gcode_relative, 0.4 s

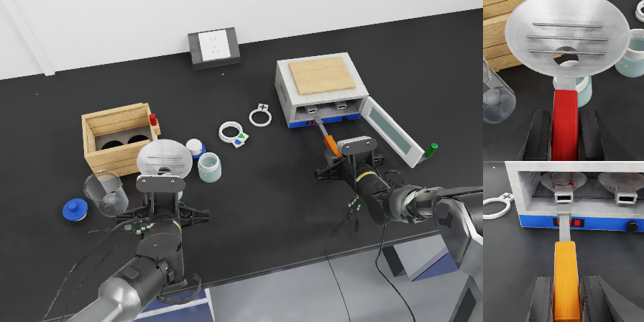R 476 -305 53, 91 5 -41, 6 -100 1, 17. L 389 103 134, 79 1 -61, -13 -97 -19, 16. Camera 18 34 778, 55 -13 -82, -23 -97 0

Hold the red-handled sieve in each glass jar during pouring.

T1 G91 G1 X10.8 Y0.0 Z-1.3 A0.0 B0.0 C-0.2 S3.2
T2 G91 G1 X0.9 Y-0.2 Z-15.4 A0.0 B0.0 C0.0 S0.0
